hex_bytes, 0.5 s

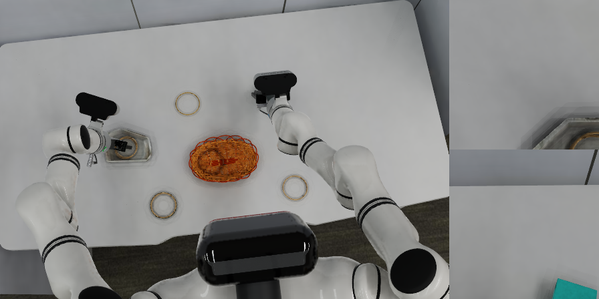R 119 1332 534, -7 77 63, 99 0 12, 46. L -289 1345 391, 8 96 26, 96 0 -27, 11. Camera 1366, 0 96 27, 100 0 0

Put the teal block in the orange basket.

82E7FF7A882F8077C558D81980A7A67FE8057FFCC6
